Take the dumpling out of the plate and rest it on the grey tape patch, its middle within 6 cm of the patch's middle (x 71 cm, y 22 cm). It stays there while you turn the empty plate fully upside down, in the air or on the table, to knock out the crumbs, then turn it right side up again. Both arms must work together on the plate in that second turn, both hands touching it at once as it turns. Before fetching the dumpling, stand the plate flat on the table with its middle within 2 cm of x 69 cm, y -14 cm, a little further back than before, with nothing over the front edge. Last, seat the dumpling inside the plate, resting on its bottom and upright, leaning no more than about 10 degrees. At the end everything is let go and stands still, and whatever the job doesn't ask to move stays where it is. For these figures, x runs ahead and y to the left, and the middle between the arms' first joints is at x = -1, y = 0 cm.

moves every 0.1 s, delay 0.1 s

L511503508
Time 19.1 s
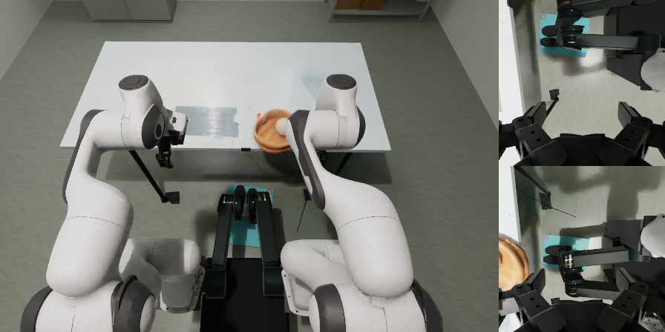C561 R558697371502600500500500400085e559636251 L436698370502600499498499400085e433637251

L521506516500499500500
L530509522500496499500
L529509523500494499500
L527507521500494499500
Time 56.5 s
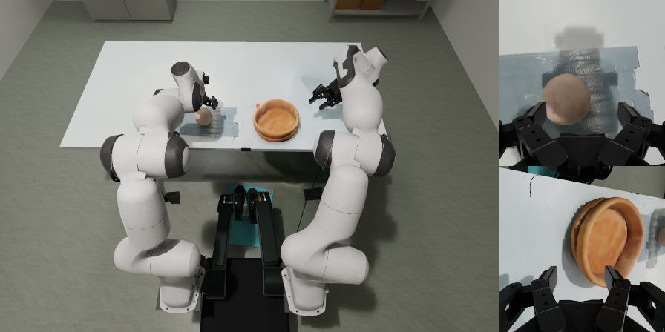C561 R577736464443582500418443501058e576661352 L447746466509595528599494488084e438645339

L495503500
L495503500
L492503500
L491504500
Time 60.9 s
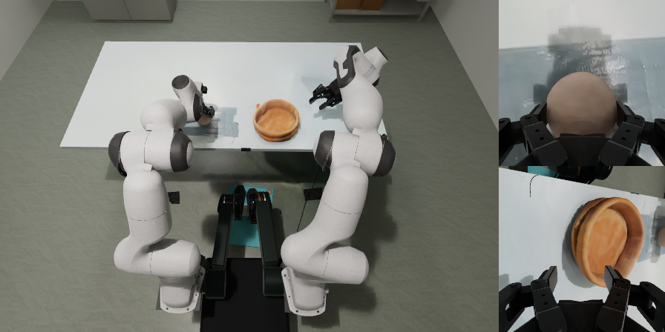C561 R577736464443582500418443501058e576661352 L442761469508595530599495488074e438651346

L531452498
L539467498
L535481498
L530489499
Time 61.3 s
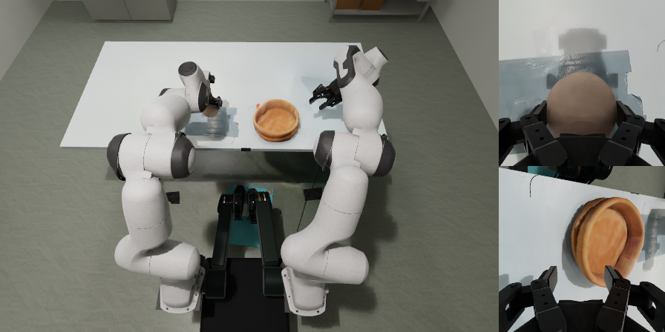C561 R577736464443582500418443501058e576661352 L455746468509595529599495487074e441646340

L519490500
L523490499
L527492499
L537491498
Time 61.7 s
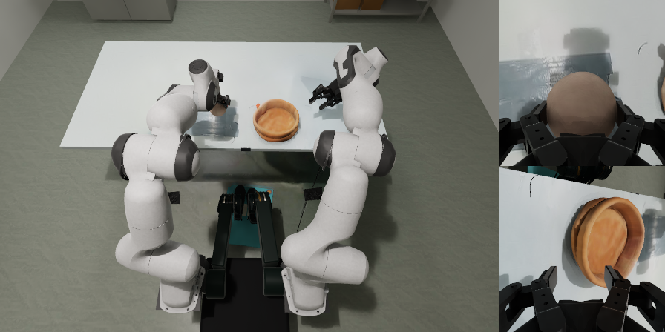C561 R577736464443582500418443501058e576661352 L464743467508595529599495487074e445646339

L527492499
L521494500
L524495501
L538493500
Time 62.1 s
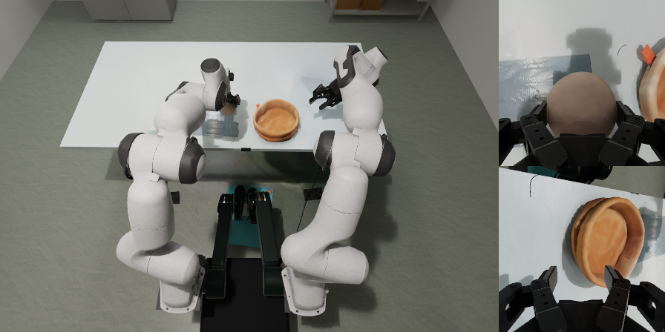C561 R577736464443582500418443501058e576661352 L475741466508595529599495487074e448646338

L529494499
L521495500
L524495501
L539493499
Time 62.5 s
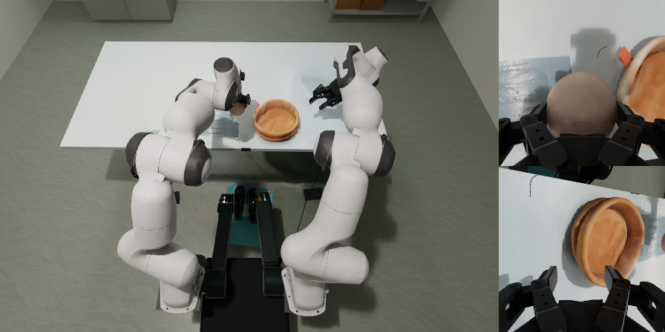C561 R577736464443582500418443501058e576661352 L487740466508595529599495488074e452647338

L530495499
L521496500e504504504
L523496501e504506505
L538495499
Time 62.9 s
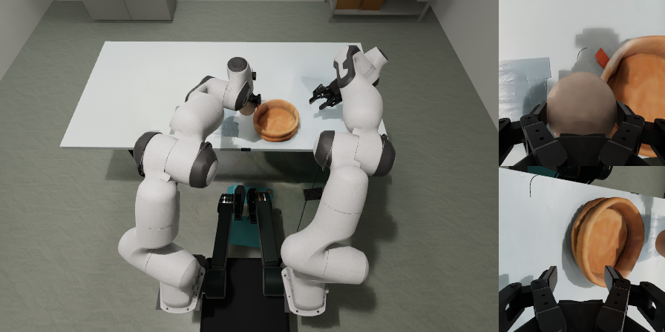C561 R577736464443582500418443501058e576661352 L499739465508595529599495488074e456649339

L529496499
L523498501
L524498502
L539498499
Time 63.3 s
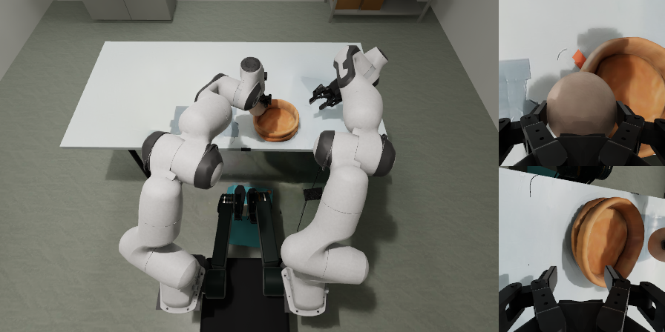C561 R577736464443582500418443501058e576661352 L511739465508595529599495487074e459651340

L530498498
L522504500
L520510502
L534515500
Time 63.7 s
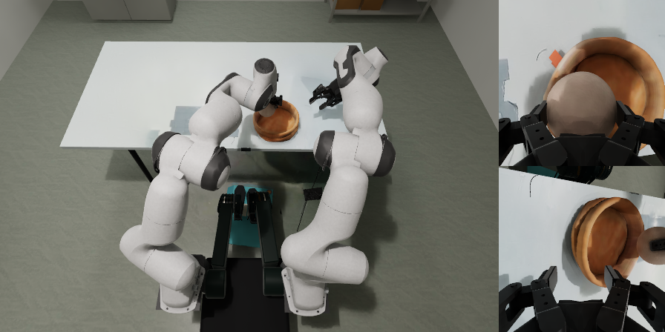C561 R577736464443582500418443501058e576661352 L522740464508595529599495487074e464655342

L526509500
L512509502
L502512502
L508518500
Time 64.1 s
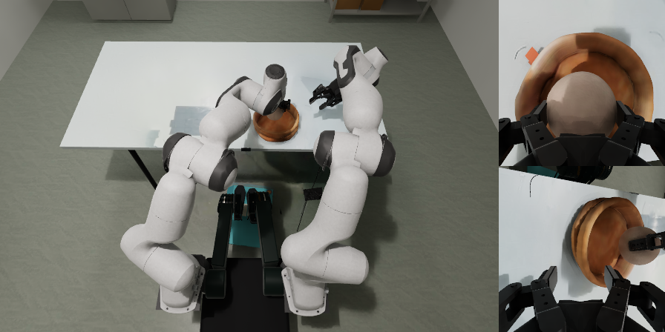C561 R577736464443582500418443501058e576661352 L530746463508595529599496488074e469660344

L510512499
L504506501
L500504502
L501508501
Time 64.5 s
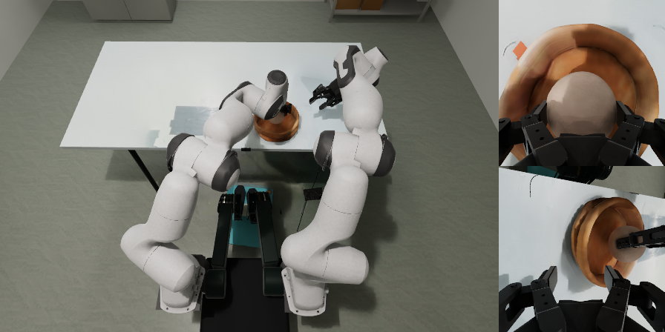C561 R577736464443582500418443501058e576661352 L532752463508595529599496488074e470663345

L503508500
L502502500
L501501500
L501503500
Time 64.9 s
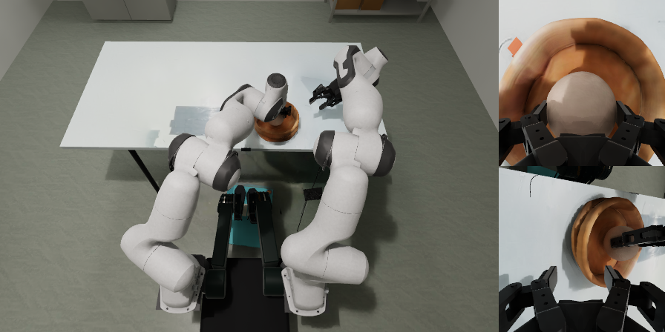C561 R577736464443582500418443501058e576661352 L533756463508595529599496487074e471664346

L501505500
L501505500
L502504500
L502503500
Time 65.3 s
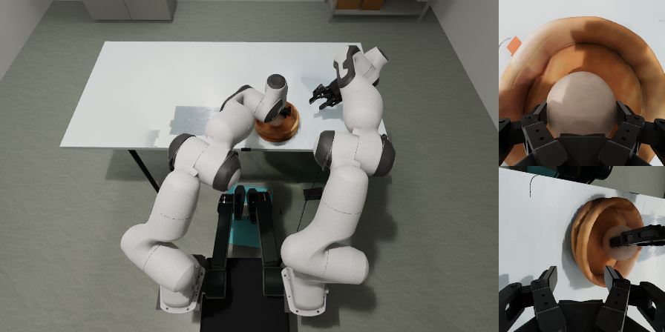C561 R577736464443582500418443501058e576661352 L533757463508595529599496487074e471665346

L501503501
L501503501
L502503500
L502503500
L501503500
L501503500
L501503500499499500514
L501503500499499500511
L502503500499500500511
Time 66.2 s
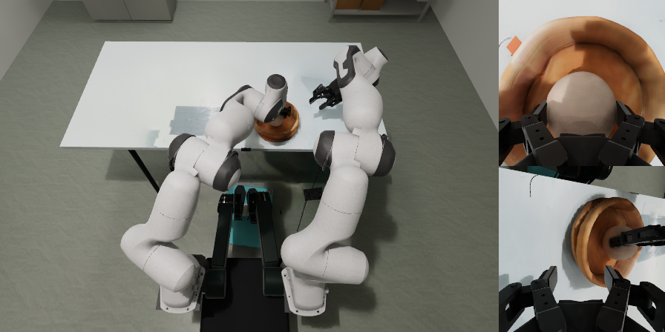C561 R577736464443582500418443501058e576661352 L533757463508595529599496488076e471665346

L502502500500500500506
L502497501
L502497500
hold
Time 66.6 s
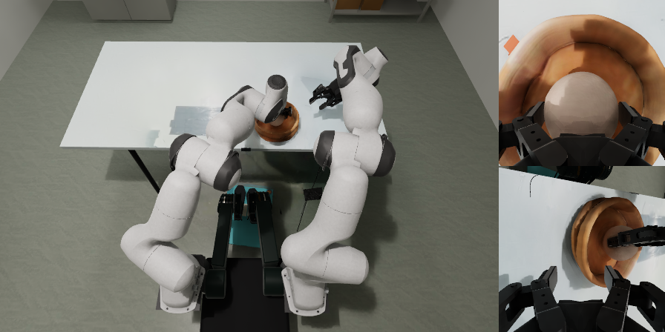C561 R577736464443582500418443501058e576661352 L533758463508595529599496488085e471666347

hold
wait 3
L499489500
L499479500
L498466496
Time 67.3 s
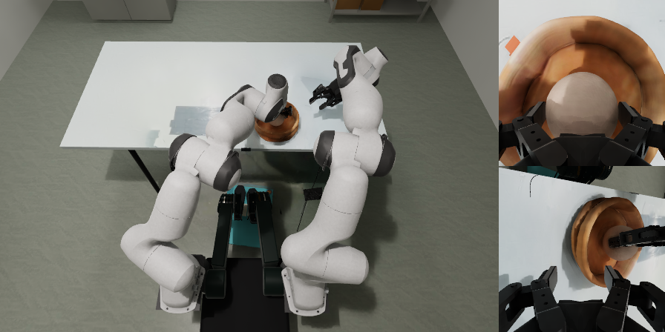C561 R577736464443582500418443501058e576661352 L533755463508595529599496488085e471664346

L497462493
L496465488
L496469485
L496477485
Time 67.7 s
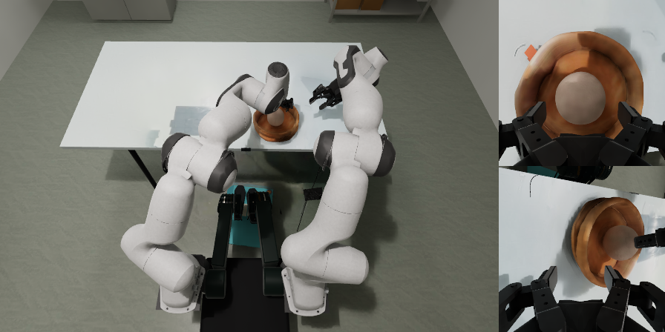C561 R577736464443582500418443501058e576661352 L532740460508595529599495488085e468657342

L497480487
L497491493
L498498498
L499503501
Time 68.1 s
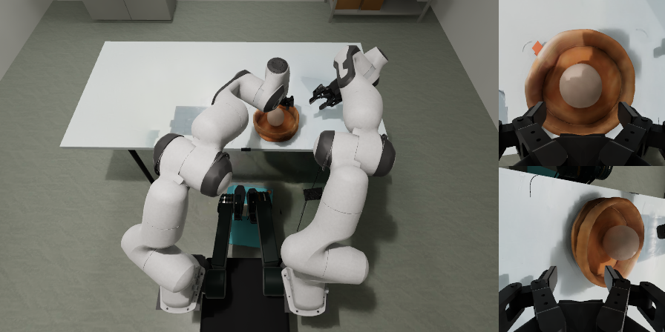C561 R577736464443582500418443501058e576661352 L531733455508596529599496488085e466652337

L500502502
hold
hold
hold
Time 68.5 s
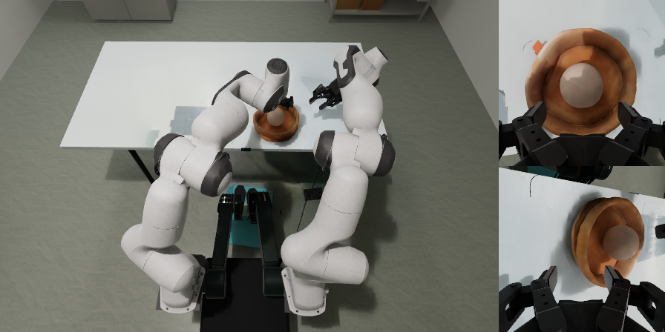C561 R577736464443582500418443501058e576661352 L531733456508596529599496488085e466652337

hold
hold
hold
hold
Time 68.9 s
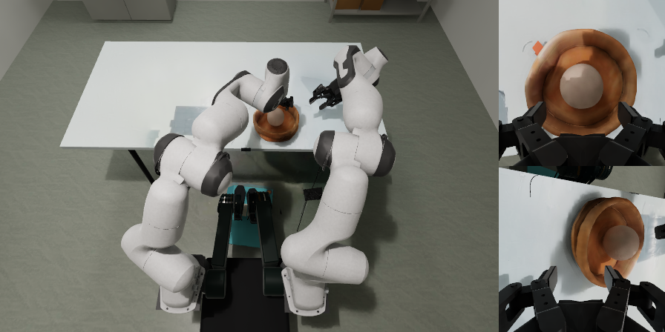C561 R577736464443582500418443501058e576661352 L531734456508595529599496488085e466652337

hold
hold
hold
hold
